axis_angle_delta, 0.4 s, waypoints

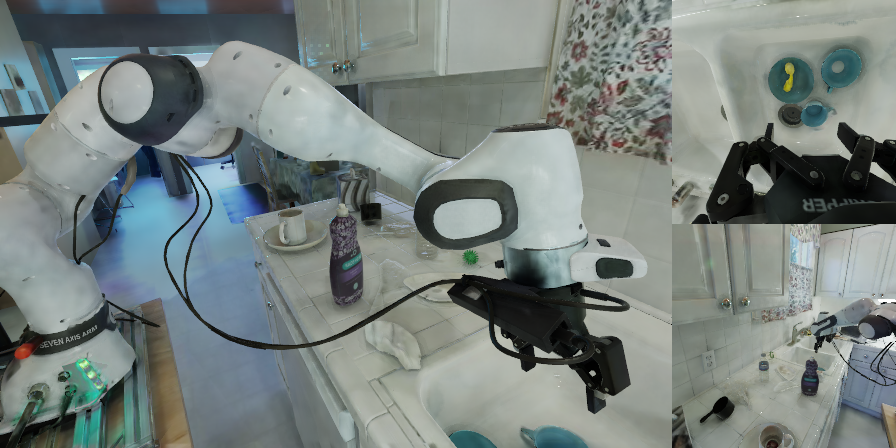R 579 -561 84, 7 -24 -97, 16 96 -22, 87. Camera 187 -693 476, 45 80 -39, 85 -52 -8

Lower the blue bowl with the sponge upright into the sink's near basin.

position: -0.3 0.2 -0.3; rotation: 0.76 -0.64 -0.14 0.3; gripper: 8.8
